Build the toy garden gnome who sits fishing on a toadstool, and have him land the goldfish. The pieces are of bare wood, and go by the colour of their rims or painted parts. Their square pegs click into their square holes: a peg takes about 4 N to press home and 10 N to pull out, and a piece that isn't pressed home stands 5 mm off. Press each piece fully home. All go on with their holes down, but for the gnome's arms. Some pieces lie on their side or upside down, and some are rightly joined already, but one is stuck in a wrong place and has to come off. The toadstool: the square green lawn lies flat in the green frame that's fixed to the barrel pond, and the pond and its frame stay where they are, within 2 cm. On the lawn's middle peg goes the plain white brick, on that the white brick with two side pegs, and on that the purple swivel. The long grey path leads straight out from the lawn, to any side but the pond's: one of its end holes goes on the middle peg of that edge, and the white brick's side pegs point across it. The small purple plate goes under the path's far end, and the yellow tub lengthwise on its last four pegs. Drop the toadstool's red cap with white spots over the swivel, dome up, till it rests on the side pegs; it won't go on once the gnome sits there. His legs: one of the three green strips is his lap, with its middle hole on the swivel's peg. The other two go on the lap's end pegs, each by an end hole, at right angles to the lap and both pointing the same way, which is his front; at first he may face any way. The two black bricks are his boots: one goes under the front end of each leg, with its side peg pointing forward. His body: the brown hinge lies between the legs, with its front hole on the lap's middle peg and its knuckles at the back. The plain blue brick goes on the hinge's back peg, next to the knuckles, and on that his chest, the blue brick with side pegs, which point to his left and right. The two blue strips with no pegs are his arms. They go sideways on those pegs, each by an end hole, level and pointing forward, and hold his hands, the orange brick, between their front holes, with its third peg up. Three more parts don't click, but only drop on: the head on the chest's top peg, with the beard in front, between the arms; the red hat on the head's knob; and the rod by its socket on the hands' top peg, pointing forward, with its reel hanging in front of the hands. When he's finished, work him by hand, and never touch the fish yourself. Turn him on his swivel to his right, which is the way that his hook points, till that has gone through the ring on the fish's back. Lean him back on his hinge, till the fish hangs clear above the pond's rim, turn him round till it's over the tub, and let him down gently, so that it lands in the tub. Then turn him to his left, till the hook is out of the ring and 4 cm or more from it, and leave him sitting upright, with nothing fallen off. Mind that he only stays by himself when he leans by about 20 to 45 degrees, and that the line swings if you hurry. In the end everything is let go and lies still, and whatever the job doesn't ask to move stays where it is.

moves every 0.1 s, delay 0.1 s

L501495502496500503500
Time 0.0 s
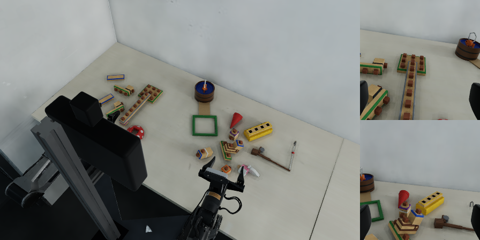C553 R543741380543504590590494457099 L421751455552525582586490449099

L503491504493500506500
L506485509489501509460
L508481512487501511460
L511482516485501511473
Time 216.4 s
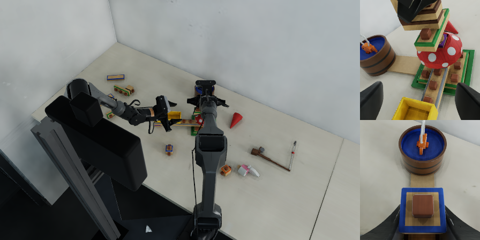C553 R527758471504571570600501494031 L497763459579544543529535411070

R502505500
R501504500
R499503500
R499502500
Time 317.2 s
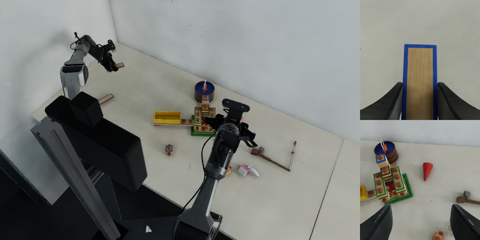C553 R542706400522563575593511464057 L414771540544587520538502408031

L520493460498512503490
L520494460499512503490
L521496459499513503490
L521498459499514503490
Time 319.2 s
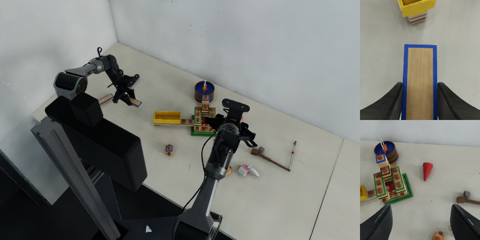C553 R542706400522563575593511464057 L442768476534592482457499410031

L504512466497518502490
L504513462497520502490
L505515456496523502490
L505516453495525502490
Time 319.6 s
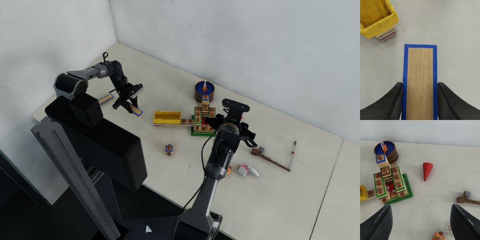C553 R542706400522563575593511464057 L445770465528592475439497421031

L504518453494522503490
L504519454493520505490
L503517459493516506490
L506520463493518505490
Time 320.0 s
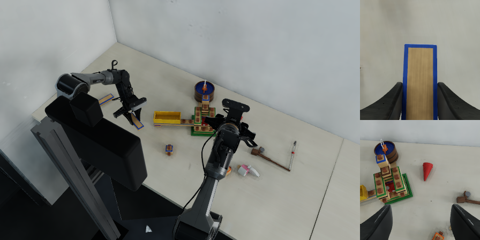C553 R542706400522563575593511464057 L448774451519592465422492438031

L508525463493520506490
L510525468495521506490
L506518480497514504490
L502511492499507502490
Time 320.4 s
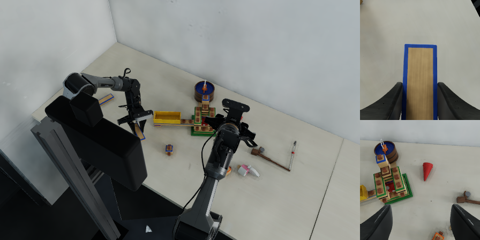C553 R542706400522563575593511464057 L451780439506590457412484456031

L500507499
L499506501
L499506501
L499505500
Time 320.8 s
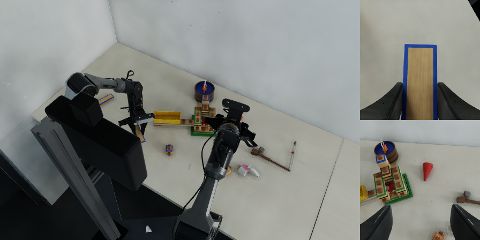C553 R542706400522563575593511464057 L452781438504590457410484459031

L499503500
hold
hold
hold
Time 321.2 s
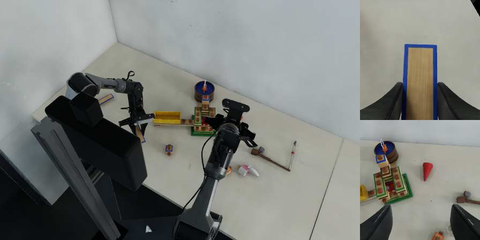C553 R542706400522563575593511464057 L452782439503590457410484459031

hold
L506504497501507501490
L506504497501507501490
L505502499501505501490
L503499501
L503498502
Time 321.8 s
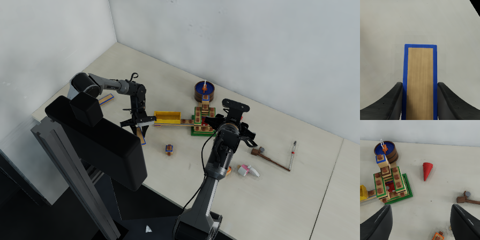C553 R542706400522563575593511464057 L452783437499590457408482465031

L502498501
L502498501
L501499501
hold
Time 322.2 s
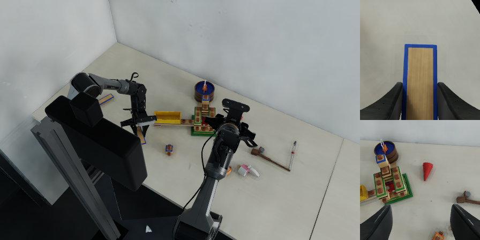C553 R542706400522563575593511464057 L453783438499590457408483465031

hold
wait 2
L506503497501505501490
L506502497501505501490
L504502498501504501490
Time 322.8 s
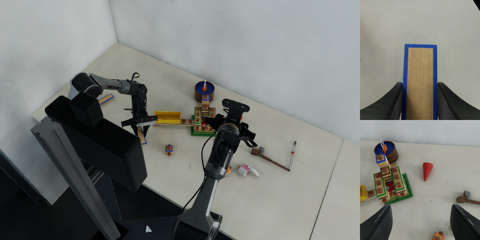C553 R542706400522563575593511464057 L454783438498591458407483467031

hold
hold
hold
hold
